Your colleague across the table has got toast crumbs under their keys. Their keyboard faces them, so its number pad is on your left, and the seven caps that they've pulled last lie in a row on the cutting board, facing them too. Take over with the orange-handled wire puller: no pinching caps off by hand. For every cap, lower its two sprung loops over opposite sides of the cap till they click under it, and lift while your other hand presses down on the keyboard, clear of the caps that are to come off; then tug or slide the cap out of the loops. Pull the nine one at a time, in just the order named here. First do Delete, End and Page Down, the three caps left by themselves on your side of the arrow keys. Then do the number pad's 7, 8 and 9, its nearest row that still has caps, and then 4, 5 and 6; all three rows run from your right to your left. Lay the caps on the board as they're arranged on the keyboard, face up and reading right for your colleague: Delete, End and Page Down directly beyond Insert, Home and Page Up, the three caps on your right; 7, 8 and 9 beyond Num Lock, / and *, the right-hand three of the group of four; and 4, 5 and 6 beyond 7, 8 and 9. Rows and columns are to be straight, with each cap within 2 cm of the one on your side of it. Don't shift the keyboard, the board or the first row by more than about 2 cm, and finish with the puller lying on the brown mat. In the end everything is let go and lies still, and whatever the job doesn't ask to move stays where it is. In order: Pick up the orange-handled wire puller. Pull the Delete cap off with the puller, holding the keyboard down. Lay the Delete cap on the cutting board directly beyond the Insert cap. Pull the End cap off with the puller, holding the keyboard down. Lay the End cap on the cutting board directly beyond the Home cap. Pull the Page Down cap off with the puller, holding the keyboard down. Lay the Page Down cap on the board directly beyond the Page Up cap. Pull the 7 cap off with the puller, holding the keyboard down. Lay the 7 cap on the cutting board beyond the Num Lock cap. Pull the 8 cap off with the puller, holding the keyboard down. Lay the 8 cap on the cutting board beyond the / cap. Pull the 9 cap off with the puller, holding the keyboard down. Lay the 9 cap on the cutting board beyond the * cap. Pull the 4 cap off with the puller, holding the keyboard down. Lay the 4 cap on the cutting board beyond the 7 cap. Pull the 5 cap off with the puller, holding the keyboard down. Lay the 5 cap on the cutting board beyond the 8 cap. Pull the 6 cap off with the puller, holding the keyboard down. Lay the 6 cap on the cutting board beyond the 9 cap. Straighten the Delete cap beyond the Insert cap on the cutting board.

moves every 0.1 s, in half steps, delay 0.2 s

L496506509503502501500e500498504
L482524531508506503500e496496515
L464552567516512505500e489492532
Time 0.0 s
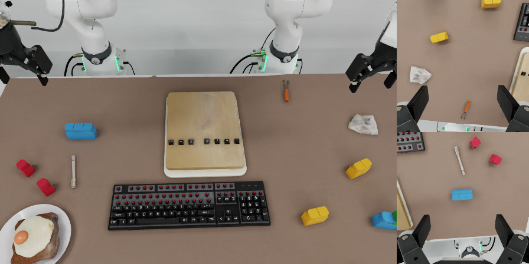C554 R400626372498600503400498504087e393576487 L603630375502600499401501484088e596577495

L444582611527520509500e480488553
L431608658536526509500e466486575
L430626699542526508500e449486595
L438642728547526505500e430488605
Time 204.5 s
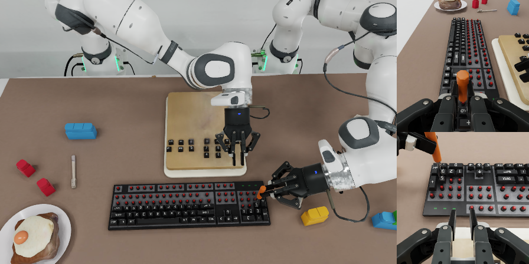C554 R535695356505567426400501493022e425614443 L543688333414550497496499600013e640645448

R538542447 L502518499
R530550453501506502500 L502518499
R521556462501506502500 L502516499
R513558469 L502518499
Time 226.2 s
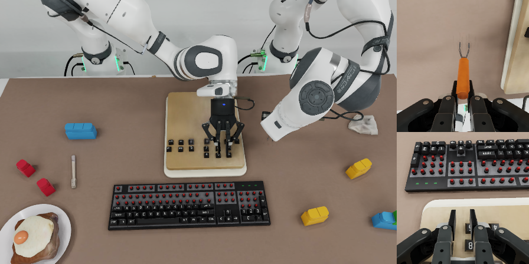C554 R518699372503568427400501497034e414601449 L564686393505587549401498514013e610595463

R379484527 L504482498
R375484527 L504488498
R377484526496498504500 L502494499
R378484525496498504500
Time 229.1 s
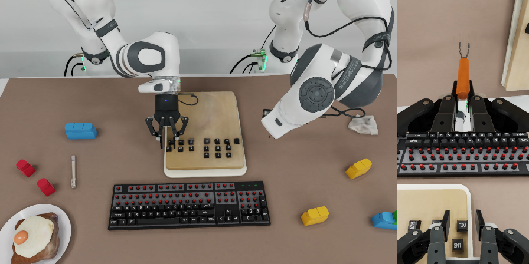C554 R477702377503568427400500496038e399583469 L564684393506587550401499514013e610595463

R501492502
R501494502
R501496502
hold
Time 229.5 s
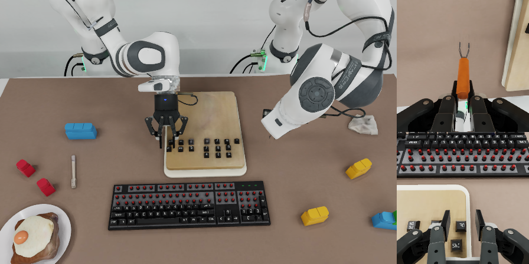C554 R477701377503567426400500496038e399582469 L565684393506587550401499514013e610595463

hold
hold
hold
hold
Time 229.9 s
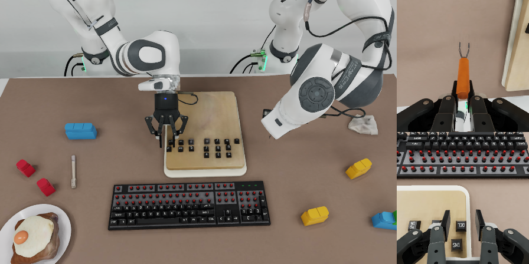C554 R476701377503567426400500496038e399582470 L564684393506587550401499514013e610595463

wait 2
Le524516490
Le548532480
Le569548472
L498498505e580562467
L502500504504496504490e582572463
Le576580460
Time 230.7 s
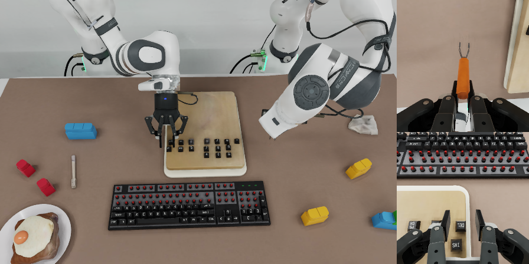C554 R476701377503567426400500496038e399582470 L565684393508587548401501515013e618601460

L496498497e567584460
L493496495e556588461
L493494495e539572467
L495494498
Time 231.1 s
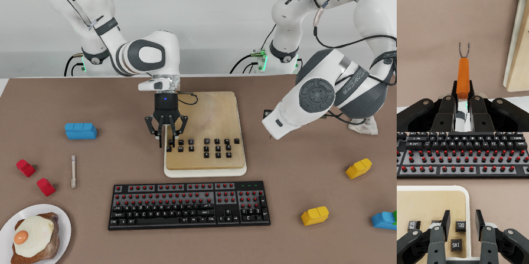C554 R476701377503567426400500496038e399582470 L565685394506586550401499514013e626610456

L500494500
L506492499496502496490
L509490500495504494490
L509490500496502493490
